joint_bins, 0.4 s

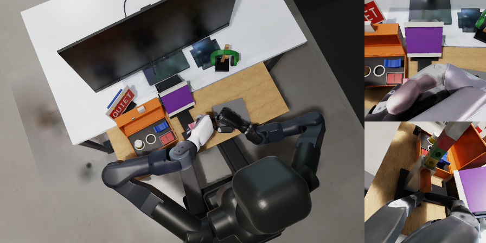R joints -33 -47 79 -22 2 10 -51, 348 -52 105, 23 87 -44, 87 2 50, 0, tips 15 103 166, 16 124 180, 0 92 117, -19 97 120, -36 104 117. L joints -85 46 -61 -43 37 -2 -50, 355 18 287, 59 1 -81, 1 -100 0, 64, tips -6 80 166, -5 159 177, 10 97 113, 24 100 112, 41 104 109. Camera 177 167 1456, 18 -8 -98, -44 -90 0

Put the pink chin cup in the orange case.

128 128 128 128 128 128 128 101 129 120 132 128 140 132 128 128 128 128 128 128 128 128 128 145 149 133 111 140 129 137 47 128 128 128 128 128 128 128 128 128 128 128 128 128 128 128
